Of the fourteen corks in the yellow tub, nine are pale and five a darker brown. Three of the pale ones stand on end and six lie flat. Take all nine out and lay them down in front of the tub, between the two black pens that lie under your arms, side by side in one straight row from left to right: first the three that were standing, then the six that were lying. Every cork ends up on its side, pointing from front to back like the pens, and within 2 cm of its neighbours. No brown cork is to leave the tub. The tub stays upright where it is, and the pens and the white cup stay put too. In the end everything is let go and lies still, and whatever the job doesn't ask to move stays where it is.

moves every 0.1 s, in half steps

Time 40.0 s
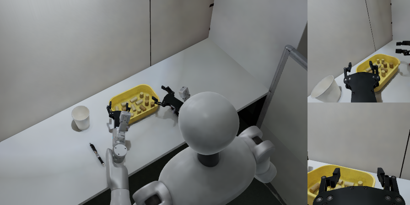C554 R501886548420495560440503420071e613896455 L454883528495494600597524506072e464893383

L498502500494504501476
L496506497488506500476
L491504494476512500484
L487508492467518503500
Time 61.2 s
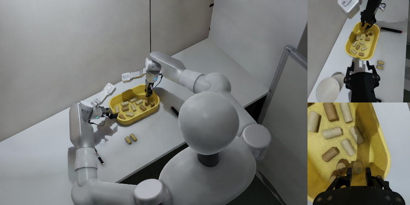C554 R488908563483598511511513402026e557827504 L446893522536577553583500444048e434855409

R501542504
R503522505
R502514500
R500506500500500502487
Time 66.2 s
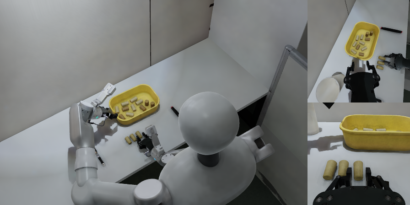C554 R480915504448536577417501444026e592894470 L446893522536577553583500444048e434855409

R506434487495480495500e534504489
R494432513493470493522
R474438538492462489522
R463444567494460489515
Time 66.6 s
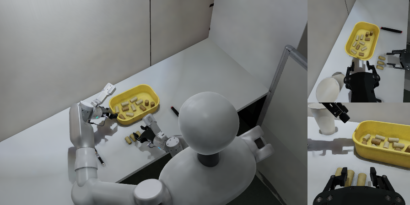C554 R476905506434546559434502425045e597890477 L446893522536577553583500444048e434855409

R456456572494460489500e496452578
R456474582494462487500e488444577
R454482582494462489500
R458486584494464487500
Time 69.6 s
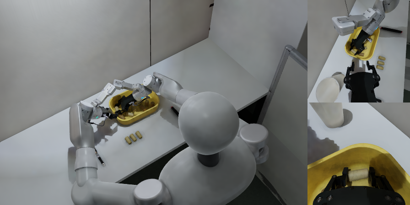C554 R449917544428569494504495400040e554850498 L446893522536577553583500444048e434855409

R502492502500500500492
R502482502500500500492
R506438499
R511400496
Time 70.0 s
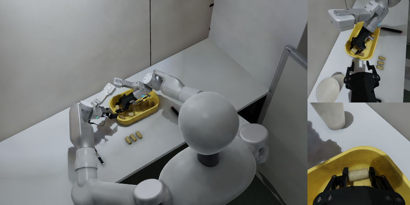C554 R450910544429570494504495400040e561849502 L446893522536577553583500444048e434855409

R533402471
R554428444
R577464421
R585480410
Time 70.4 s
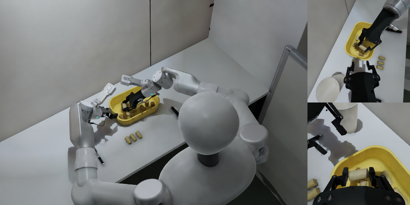C554 R462898533428570494503496400040e583849509 L446893522536577553583500444048e434855409

R593500403504484488490
R593510403508468477490
R583536414510462473490
R577562427513462472490e521482505
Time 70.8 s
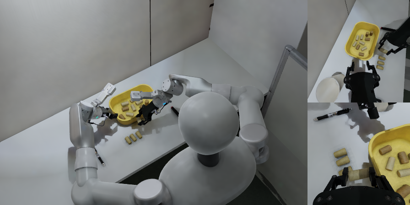C554 R478901517440579486521498402040e596848511 L446893522536577553583500444048e434855409

R548576455510472477490
R517572481506480485490
R505548495503490492490
R502526498
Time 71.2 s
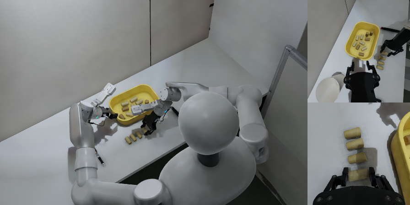C554 R485915511453586482536500407040e594848511 L446893522536577553583500444048e434855409

R500510500
R502506500
hold
hold
R496506497
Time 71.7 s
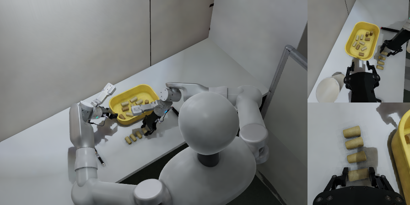C554 R485916511453586482535500406040e594848511 L446893522536577553583500444048e434855409

R494514497
R496514497500500500514
R500510500500500500510
R500504500500500500507
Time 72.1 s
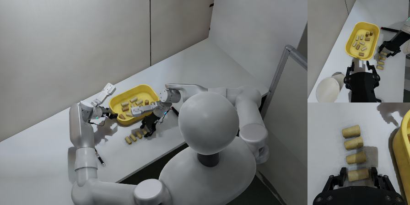C554 R484918511452586482535500406048e593849510 L446893522536577553583500444048e434855409

Le496490499
R498492498 L504496503500492500479e495494495
R498482498 L501490506500486502479
R502444502501510506500 L520486515502474500486
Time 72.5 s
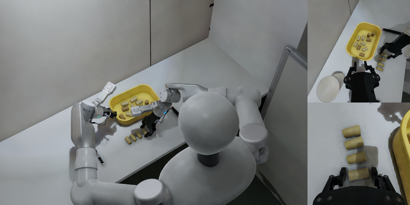C554 R484916511452586483534500406049e595849510 L446891523530577556587501451030e434856409

R505410505502520511500 L530488525502462500500
R529402523505532517500 L543494523502468498500
R548410532507538521500 L537496520502474498500
R576438547507542521500 L530500517502476498500
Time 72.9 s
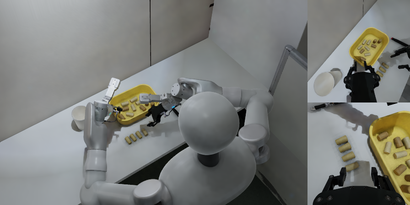C554 R491898517440580500510507401049e609850508 L451889528516576563596502473028e439863411

R585456548506542523500 L530500515502480498500
R597482554505542521500 L514502512499478504500
R597490554505542521500e614486443 L516500513499478504500e496482514
R598498556505542519500e607468442 L520500513500478502500
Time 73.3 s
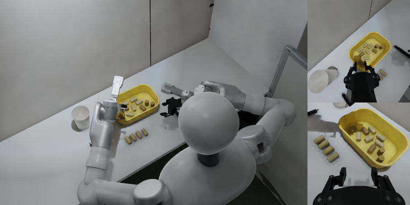C554 R510893529431568523477510403049e632851497 L454889531505575566599502490028e439861413

R600500559505542519500 L524500516500478502500
R598502556505542519500 L530504517500476500500
R600504557505542517500 L532504517500474500500
R599504554505542517500 L539506520500470498500e551528539
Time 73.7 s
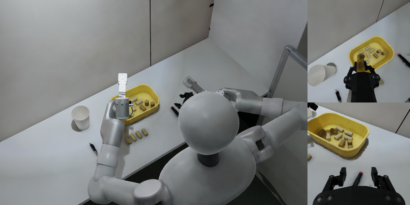C554 R529892542432556548447508416049e648840486 L458889534490575565599504511028e448867420

R599504554505542517500 L541506525502466498500e548514542
R578504541504532515500 L540512527502462500500
R560508530502524511500 L546516530500458500500
R543506521501518506500 L556544531498476500500
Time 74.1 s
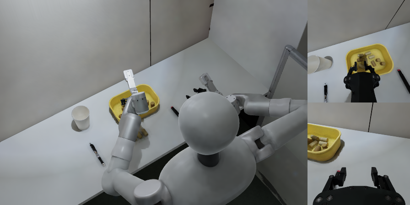C554 R544891551439547564429504430049e653831482 L465891541472573562593504538028e459870429

R538504518501516506500 L561564536e525488530
R537500520501516506500 L535562520e500486512
R539504520501516506500 L511538506
R535502520501514506500 L502518500
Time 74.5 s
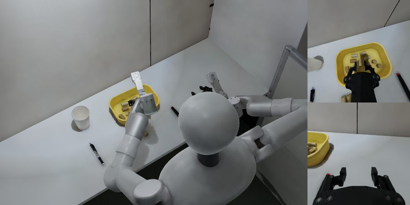C554 R550891555444543570422501437049e654828481 L471900545471573561592504538028e462869432

R532504515501512504500 L500512498
R519502509502506502500 L502506498
R506504501 L503506496e492492501
L503504496e492492501
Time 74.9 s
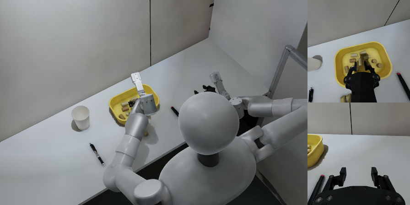C554 R554891557446542573419500441049e654827480 L472901544472574561592504539028e462869432

hold
hold
hold
L499518504
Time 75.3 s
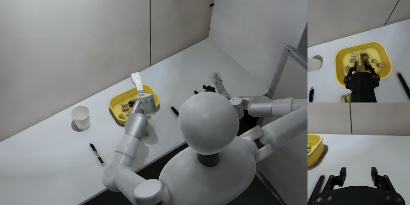C554 R554892557446542573419500441049e654827480 L471901545471574561592504538028e461868432

L494534509502500500500
L495560507
L495580503
L496574497
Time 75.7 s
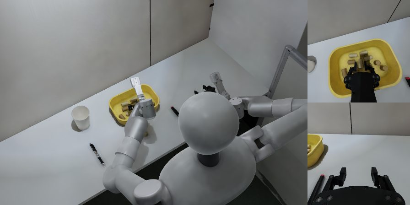C554 R554892557446542573419500441049e654827480 L470911546471573562592504538028e462870431

L497554495
L500530498
L500518498
L502508500502500500485
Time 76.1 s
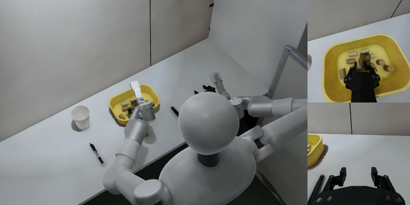C554 R554892557446542573419500441049e654826480 L470917546471573562592504539026e462871430

L502508498502500500484
L504506499500502498489e490492500
L502506498498500498495e489490502
L502496498498500500495
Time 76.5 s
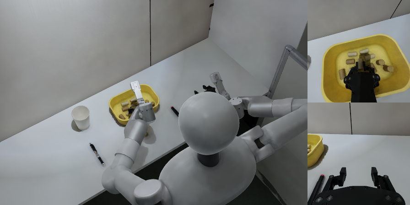C554 R554892557446542573419500441049e654826480 L470917546471573562592504539018e461870430

L502486498500500500495
L507448493500500500505
L510412487
L526404464505496497500
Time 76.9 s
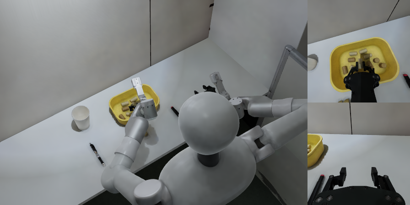C554 R554892557446542573419500441049e654826480 L472906543470573562592504539018e459867431

L543418436505492495500
L553458421503490492500
L553482423503490492500
L523494421503490505500
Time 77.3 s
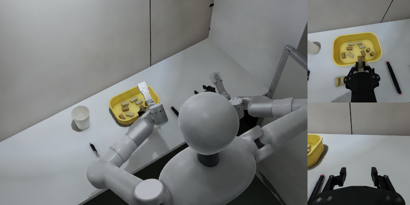C554 R554892557446542573419500441049e654826480 L484899528471573562589496546018e449856430

L527504421503492505500
L534546426500492500500e489432517
L531572436502492500500
L525582455
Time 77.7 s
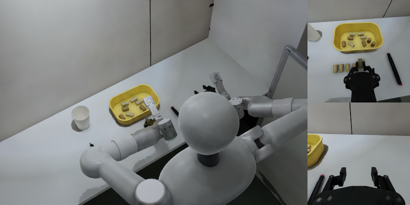C554 R554892557446542573419500441049e654826480 L490908515468572562586494551018e446843433

L514576474e514504512
L501548492e510484516
L494524497
L494508501
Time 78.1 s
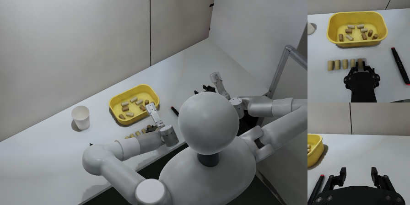C554 R554892557446542573419500441049e654826480 L492916514468572561586495551018e448843435

L496506497e501488504
L496504497e499488504
L494500499
L496502497
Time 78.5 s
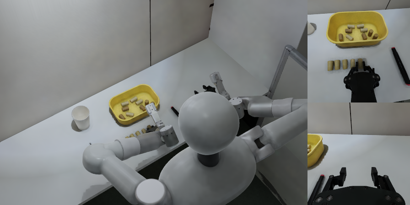C554 R554892557446542573419500441049e654826480 L492916514468572561586495551018e448843435

L496502497
L496502497
hold
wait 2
L500508500
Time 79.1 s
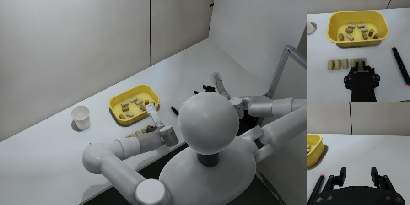C554 R554892557446542573419500441049e654826480 L492917513468573561586495551018e448842436

L500516500
L500514500498500500514
L502510498498500500507e508474513
L502504500e508472513
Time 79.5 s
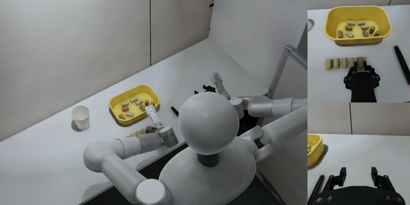C554 R554892557446542573419500441049e654826480 L492919513468573560585495552026e449841437

L497496506
L498490502
L500482500
L494450501494510499500
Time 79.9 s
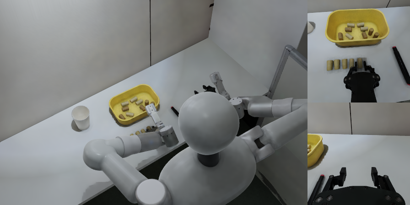C554 R554892557446542573419500441049e654826480 L492917513469574560587496550026e448837437

L487424506488518498500e465430478
L470410525486528498522e457424465
L457414538482536499522
L440438547480534499515
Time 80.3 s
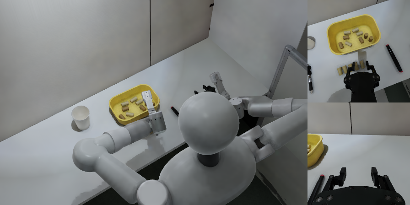C554 R554892557446542573419500441049e654826480 L488904515482582555595500532044e442825431

L432456558480532499500
L428478557480530499500e493508493
L427486561480532499500e505524509
L439504549478528497500
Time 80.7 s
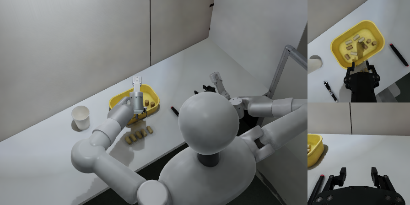C554 R554892557446542573419500441049e654826480 L473899528497590543600502503046e441823430

L446504546482524497500
L460508536486520498500
L467512527488514498500
L486514514492508499500e526484525
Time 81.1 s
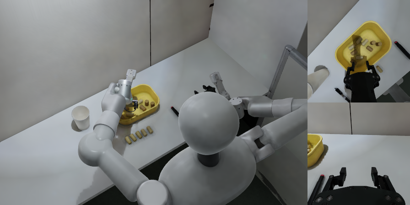C554 R554892557446542573419500441049e654826480 L466900535504594534599499489046e447824436

L491512505496504499500e518478515
L491502503
L493500503
hold
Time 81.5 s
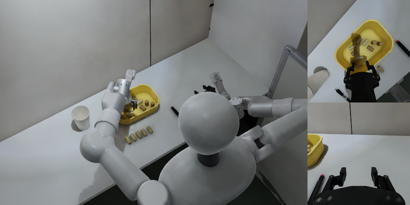C554 R554892557446542573419500441049e654826480 L465901535505594533599499487046e449822438

hold
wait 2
L501518504
L502534511
L505564507
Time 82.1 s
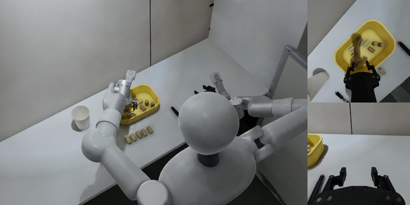C554 R554892557446542573419500441049e654826480 L465905537504594533599500487046e450824439

L505580507
L504572501e518528515
L503554496
L498530498
